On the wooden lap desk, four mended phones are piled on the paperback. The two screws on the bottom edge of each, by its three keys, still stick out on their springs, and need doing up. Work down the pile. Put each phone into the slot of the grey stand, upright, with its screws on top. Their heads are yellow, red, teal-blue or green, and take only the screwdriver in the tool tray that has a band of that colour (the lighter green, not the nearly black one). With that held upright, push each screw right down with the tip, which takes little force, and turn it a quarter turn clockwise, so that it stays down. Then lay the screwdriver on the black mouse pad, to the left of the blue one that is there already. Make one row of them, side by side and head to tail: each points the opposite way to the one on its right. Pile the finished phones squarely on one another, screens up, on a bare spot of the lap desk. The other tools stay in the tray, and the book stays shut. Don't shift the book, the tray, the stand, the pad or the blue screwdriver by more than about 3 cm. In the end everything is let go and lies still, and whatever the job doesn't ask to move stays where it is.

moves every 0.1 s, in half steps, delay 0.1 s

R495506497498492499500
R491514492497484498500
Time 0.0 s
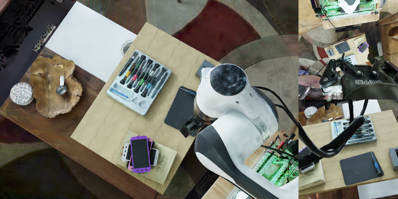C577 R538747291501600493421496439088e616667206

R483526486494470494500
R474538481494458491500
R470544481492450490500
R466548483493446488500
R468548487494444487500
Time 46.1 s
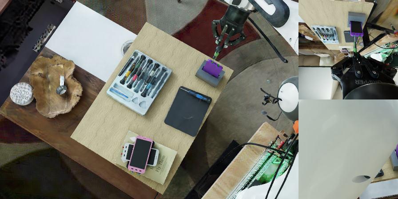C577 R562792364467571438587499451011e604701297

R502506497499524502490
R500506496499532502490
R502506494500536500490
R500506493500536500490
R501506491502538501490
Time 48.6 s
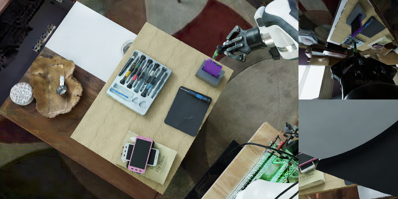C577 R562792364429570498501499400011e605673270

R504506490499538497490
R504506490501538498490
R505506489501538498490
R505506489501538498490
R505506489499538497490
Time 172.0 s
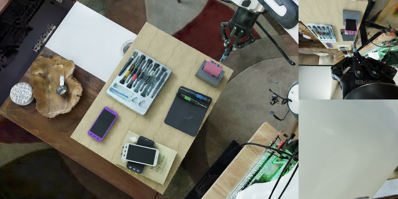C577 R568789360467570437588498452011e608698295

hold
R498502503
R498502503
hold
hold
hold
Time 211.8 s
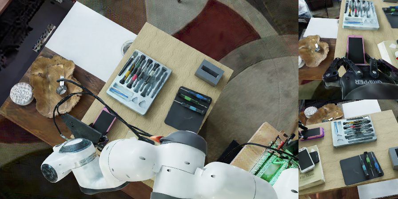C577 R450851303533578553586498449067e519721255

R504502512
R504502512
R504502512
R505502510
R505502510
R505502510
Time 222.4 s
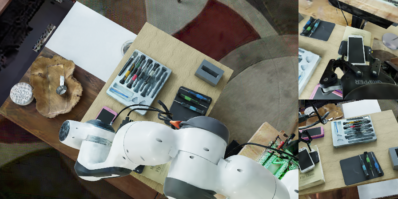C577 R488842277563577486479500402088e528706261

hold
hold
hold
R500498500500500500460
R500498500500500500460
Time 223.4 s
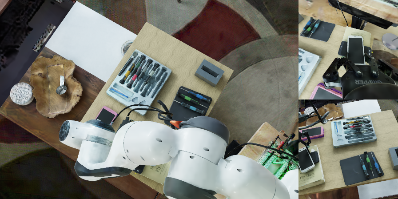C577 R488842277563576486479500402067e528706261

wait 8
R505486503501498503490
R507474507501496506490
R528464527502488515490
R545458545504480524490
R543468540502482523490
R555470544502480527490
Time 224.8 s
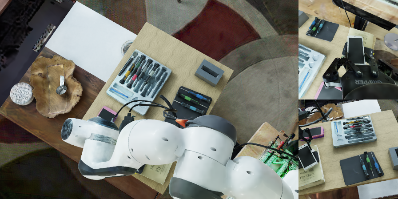C577 R490837282559580491483501401067e532700261

R561472549503476533490
R557478541502478530490
R564476545500476533490
R565474551501472536490
R555478544501476532490
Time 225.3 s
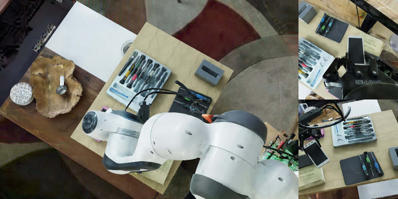C577 R498833292546589498496500400067e544687261

R560474548500474533490
R560472550498472537490
R550476541498476532490
R557476548497474534490
R556474553496472536490
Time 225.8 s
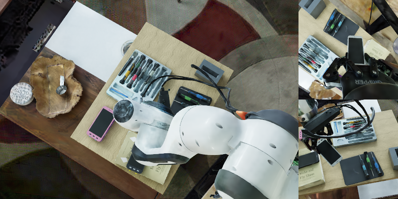C577 R508829302528596502510499401067e557677261

R546478544497476531490
R548478547496478533490
R547476549493476536490
R535478539496480533490
R542476546495478535490
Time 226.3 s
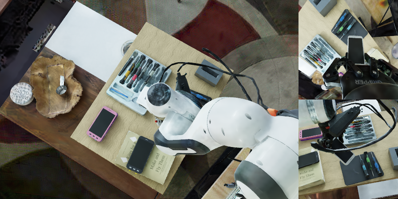C577 R519826312511599501526498403067e568672261

R545476552493476536490
R536478547494478532490
R544478557494478532490
R547480561495476535490
R538482553496480528490
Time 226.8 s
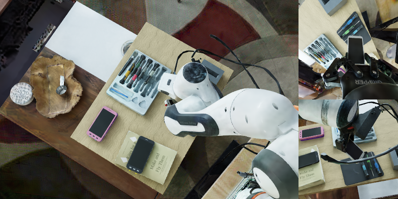C577 R527823321492599493540497408067e577671263

R543482559492478528490
R543480563488476530490
R528482556487480527490
R533486567485478531490
R534490569481476533490
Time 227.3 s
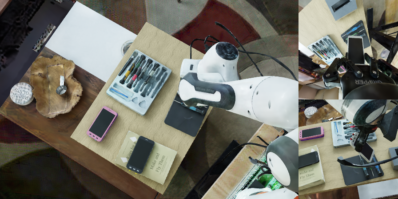C577 R538819329479596485553498415067e585671266

R524496563483480530490
R529498570482482531490
R532500575480478532490
R526502567482482529490
R537504576482480529490
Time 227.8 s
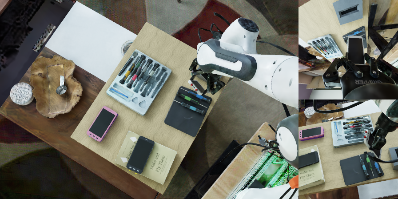C577 R546816338467589469565498424067e593676274

R546508580479476529490
R540510568482480524490
R544514576479480525490
R544518573478478524490
R541518569479478522490
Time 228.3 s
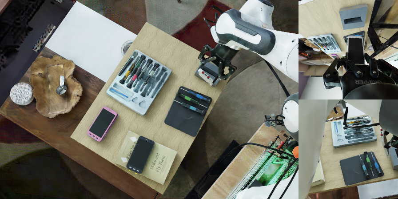C577 R554814347461580454575498433067e600686286

R535524568481482519490
R531528560485484516490
R524528551486486515490
R521526545489488514490
R517524540491492511490
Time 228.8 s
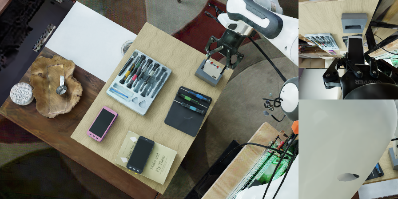C577 R561814355460570441581498442067e605700297

R513526535495494508490
R512528529496494507490
R510528525496494507490e512564526
R509530523496494507490e512564526
R501526520496496507490
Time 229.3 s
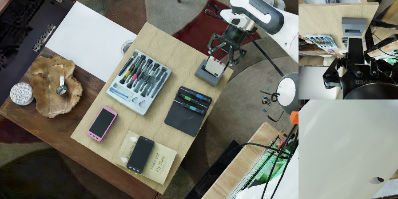C577 R564817359460566437584498445067e606708301

R499522516498498506490
R498516515
R497512512
R498510511
R499510509
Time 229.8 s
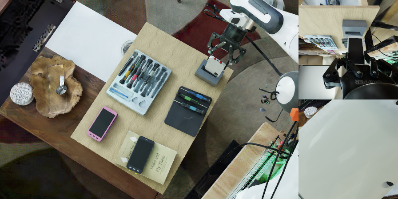C577 R564818360460566436584499446067e607712303

R500510507
R500510504
R501506503
hold
hold
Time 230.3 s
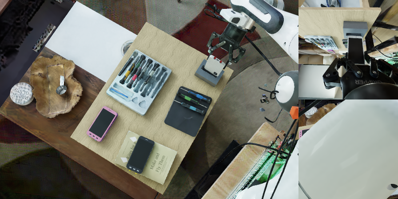C577 R564820361459565436584500446067e607715304

hold
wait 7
R497500501498498499490
R494502506498496499490
R493504507
R492508509
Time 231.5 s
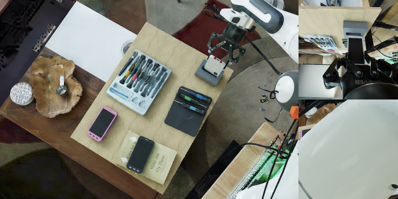C577 R564819361459564435585500447067e607715304

R492512509
R493516507
R495516508
R495516508e507526507
R495518508e507526507
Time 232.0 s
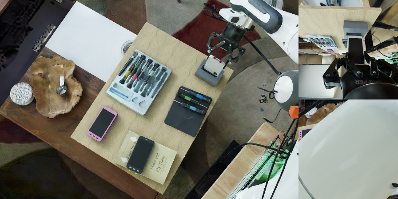C577 R564820361460564435585500448067e607716304

R493518507
R495520508
R495522508
R494526510
R494528510
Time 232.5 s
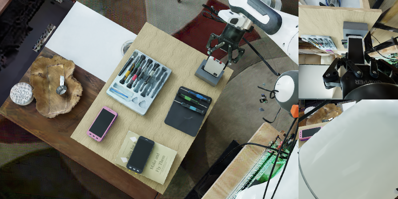C577 R564822360461564434586500449067e608718305

R492532512
R492534512
R491532513e509532508
R491534511e510532506
R492538509
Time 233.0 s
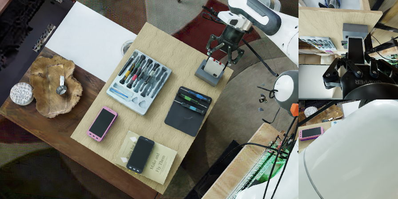C577 R564824360461564433586500450067e608720305

R491540506
R491540506499506497490
R494538506
R494534506
R497530505
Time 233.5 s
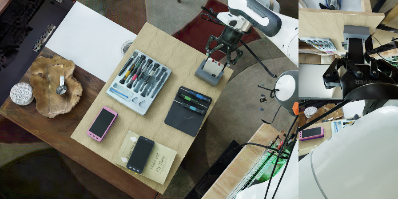C577 R564827361460563434586501450067e609722306

R497526505
R497522505
R497520505
R497518505
R497512505
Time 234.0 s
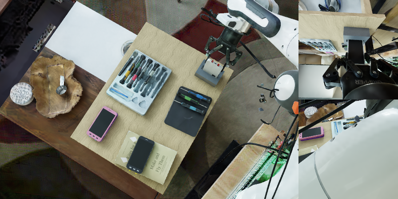C577 R564829361460563434586500449067e609724306

R498506506
R500500504
R500500504
R498500503
R498500503
R498500503
R498500503
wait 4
R501500503502500501522
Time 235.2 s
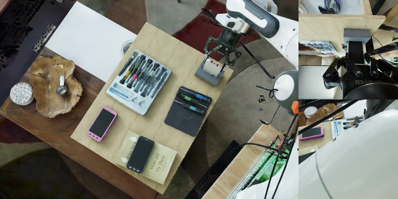C577 R563830361461564434585499448067e609725306

R501500503502500501522
R501500503502500501522
R501500498499500502513
R500500493
R500502493
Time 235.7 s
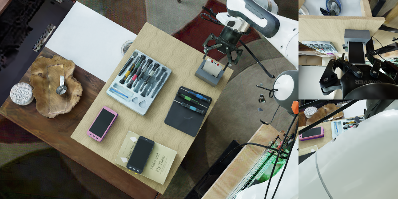C577 R563830362460565435585499448088e609725306

R500500493
R500500493
R500498496
R500496496
R500496496
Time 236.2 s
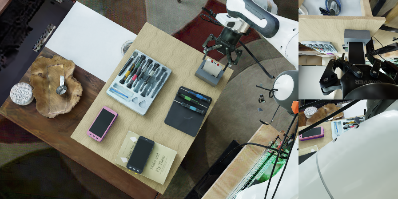C577 R563831362460564435585499448088e609725306

R500496496
R509482508
R515468521
R526444538
R531428551
R526434548
R518448542
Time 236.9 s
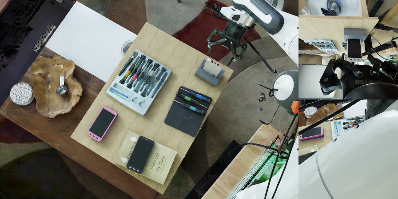C577 R567823366460564434585499448088e609725306

R506474528
R496492517
R494502510
R494504506
R497502505
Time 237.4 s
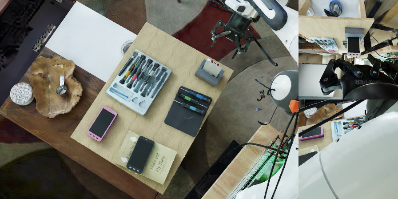C577 R569818370460564434586500448088e608727307

hold
R502498504
R502496501
hold
hold
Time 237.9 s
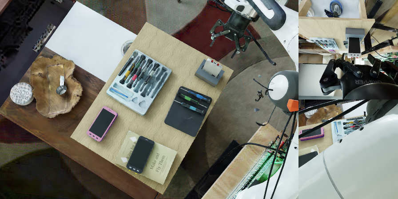C577 R569818371460564434585500448088e607730308

hold
hold
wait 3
R495480497505500496460
R486462496509500494460
R459452493520500487460
